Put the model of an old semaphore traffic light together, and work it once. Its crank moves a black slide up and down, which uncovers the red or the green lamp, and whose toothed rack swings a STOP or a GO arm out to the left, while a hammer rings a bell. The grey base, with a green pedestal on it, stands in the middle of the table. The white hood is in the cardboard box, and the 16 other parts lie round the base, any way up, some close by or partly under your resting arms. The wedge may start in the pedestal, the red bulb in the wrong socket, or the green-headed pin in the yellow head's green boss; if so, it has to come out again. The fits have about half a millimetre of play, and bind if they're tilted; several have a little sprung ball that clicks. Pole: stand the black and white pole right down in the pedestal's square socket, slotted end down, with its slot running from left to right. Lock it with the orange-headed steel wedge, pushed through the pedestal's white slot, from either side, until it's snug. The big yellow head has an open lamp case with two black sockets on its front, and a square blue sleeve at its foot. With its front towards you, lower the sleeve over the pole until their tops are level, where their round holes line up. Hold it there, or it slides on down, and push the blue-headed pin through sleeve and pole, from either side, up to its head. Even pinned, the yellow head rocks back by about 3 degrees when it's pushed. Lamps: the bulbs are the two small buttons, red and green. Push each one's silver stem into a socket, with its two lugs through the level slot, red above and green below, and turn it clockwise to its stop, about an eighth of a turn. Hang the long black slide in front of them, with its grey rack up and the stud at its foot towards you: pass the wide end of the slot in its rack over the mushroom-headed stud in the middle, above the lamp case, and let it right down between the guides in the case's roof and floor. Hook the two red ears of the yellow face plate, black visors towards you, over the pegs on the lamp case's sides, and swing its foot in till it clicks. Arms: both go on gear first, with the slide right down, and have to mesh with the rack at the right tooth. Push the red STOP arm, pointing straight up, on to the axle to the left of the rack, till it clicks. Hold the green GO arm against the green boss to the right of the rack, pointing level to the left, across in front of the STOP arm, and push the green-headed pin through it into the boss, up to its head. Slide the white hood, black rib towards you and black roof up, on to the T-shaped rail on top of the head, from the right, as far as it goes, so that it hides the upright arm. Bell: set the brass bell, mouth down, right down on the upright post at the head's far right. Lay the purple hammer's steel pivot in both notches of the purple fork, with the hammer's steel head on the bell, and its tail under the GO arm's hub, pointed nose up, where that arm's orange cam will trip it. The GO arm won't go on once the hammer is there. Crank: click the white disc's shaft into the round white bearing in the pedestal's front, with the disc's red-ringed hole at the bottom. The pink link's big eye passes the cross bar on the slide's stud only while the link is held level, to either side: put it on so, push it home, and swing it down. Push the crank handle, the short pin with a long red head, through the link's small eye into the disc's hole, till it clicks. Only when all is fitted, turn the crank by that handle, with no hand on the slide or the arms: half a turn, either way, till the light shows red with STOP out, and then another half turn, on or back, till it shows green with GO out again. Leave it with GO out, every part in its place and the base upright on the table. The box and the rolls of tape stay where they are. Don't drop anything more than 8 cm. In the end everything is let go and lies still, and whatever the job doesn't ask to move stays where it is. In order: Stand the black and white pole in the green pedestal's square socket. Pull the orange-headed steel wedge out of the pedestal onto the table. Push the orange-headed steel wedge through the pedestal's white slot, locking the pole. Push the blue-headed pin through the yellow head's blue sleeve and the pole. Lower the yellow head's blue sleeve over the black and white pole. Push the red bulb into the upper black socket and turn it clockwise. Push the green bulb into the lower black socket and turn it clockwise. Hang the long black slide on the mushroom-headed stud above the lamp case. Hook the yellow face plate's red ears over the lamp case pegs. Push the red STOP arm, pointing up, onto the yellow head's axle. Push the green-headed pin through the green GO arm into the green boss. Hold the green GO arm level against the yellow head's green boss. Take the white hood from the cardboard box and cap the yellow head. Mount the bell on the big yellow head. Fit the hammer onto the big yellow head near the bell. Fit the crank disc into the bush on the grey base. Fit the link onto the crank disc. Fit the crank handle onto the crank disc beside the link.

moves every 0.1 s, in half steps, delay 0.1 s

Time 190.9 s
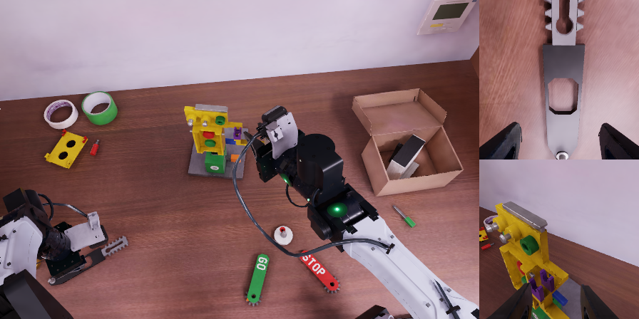C562 R505654351443522579581499559034 L402717303498600501553502415053

L502540498
L504536496
L504532494
L502530498
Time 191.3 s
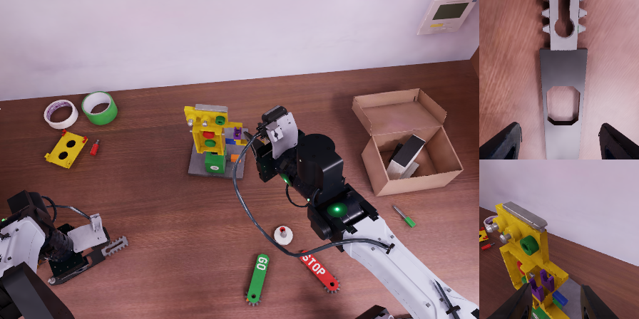C562 R505654351443522579581500559034 L402721303499600501552501415053

L502532496
L504532494
L504524496
L504522496
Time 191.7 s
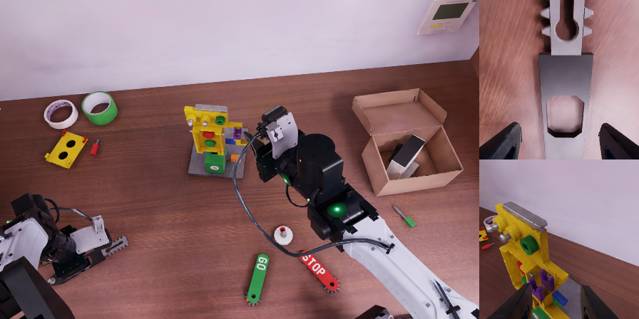C562 R505654351443522579581500559034 L402725303499600500552501415053

L502524498
L504526496
L504524494
L504518494
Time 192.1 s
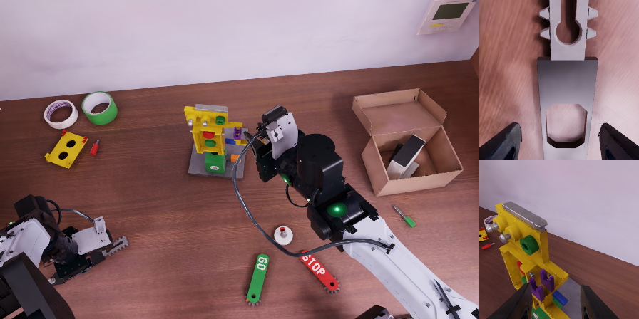C562 R505654351443522579581500559034 L402727303499600500552501415053

L502512496
L502510498
L502510498
L502508498
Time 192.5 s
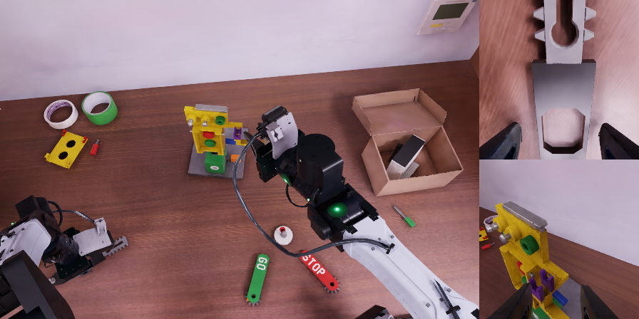C562 R505654350443522579581500559034 L402728302500600499552500415053

hold
hold
L502502500500500500460
L502500500500500500460
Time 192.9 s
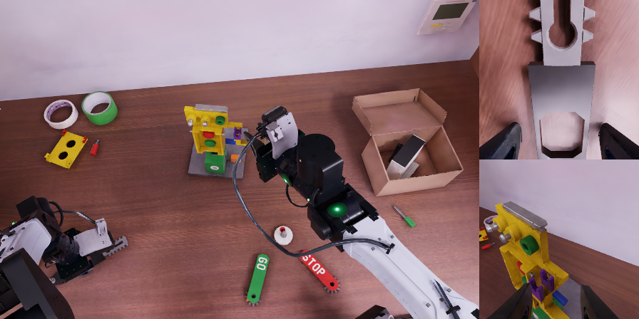C562 R505654350443522579581500559034 L402729302500600499552500415033

L502500500500500500467
L502500500500500500467
L502500500500500500467
hold
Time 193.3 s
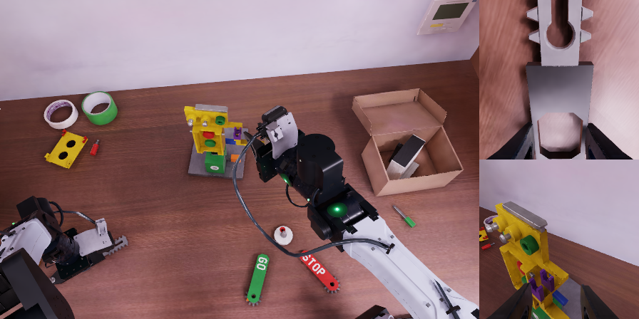C562 R505654350443522579581500559034 L402729302500600499552500415033

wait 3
L502494500
L500488500
L502472500
L500454502
L503432514508500506490
L498414538519498513490
L516400565537492524490
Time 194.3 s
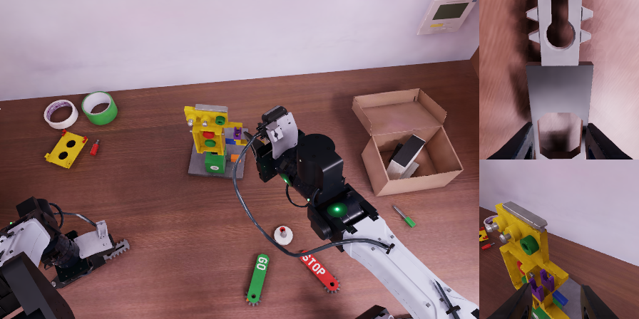C562 R505654350443522579581500559034 L404724300501600497552497415033

L539398583548488531490
L567398588562482528490
L581408579569476520490
L592428574568472508490
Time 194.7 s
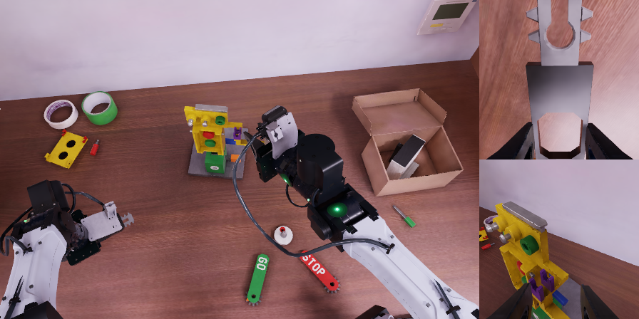C562 R505654350443522579581500559034 L413709315485594529550533420033

L596442576568470498490
L602458572565468486490
L606466567561468478490
L611464553560470466490
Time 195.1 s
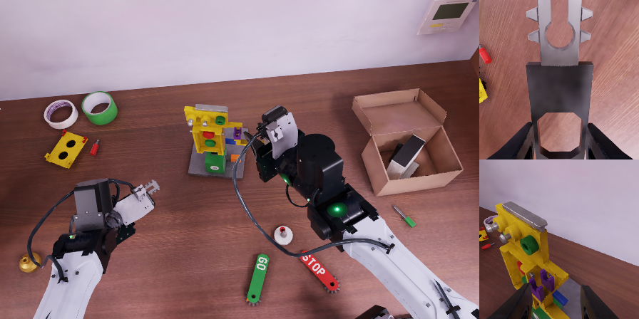C562 R505654350443522579581500559034 L432702330484577562555559441033

L616460541561472458490
L619454521559476448490
L622448509556478439490
L610440505552480431490
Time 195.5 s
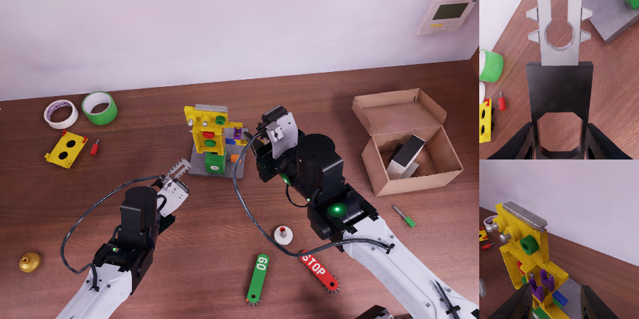C562 R505654350443522579581500559034 L454697336496554584571560464033

L602434506551482425490
L581432521545484423490
L568440532539488422490
L556442538537490422490
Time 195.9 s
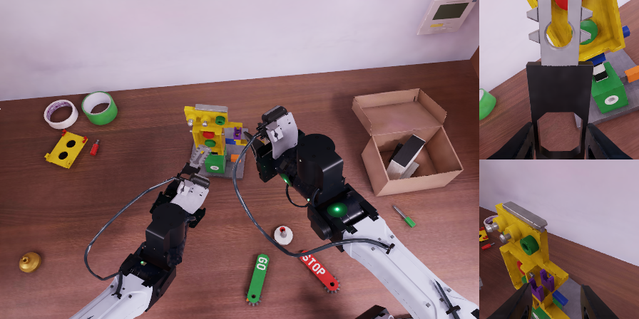C562 R505654350443522579581500559034 L470686340507528596590540481033

L554442535535496424490
L542454539526498437490
L531458546519500449490
L523458546512500467490
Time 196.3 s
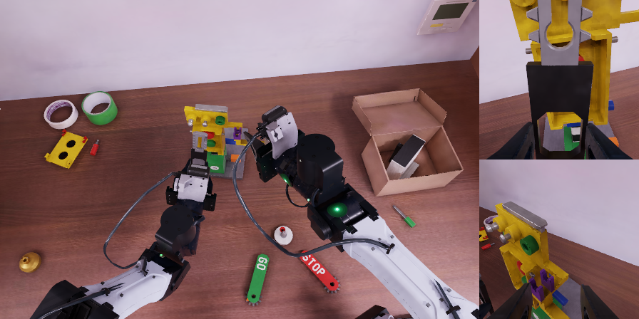C562 R505654350443522579581500559034 L477680347511506599599508488033

L518458541509500477490
L512460527509500485490
L509468517507500488490
L507468512507502490490
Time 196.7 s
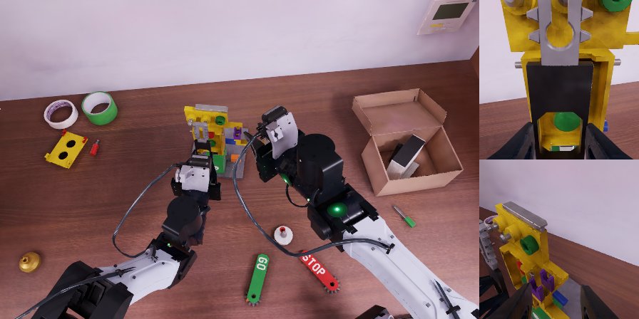C562 R505654350443522579581500559034 L479679351511504599599502489033

L505466510509502491490
L505466510509500491490
L505468510509500491490
L505474508506500492490
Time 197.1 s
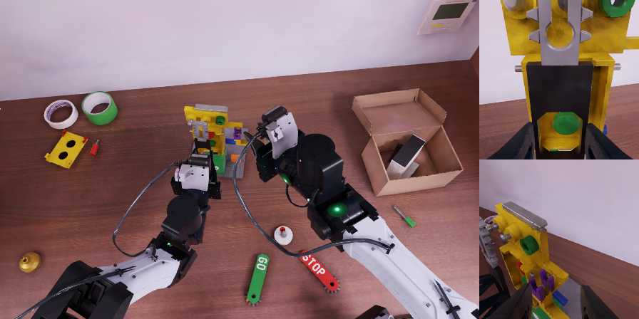C562 R505654350443522579581500559034 L479678351511503599599501489033

L504484504
L502492502
hold
hold
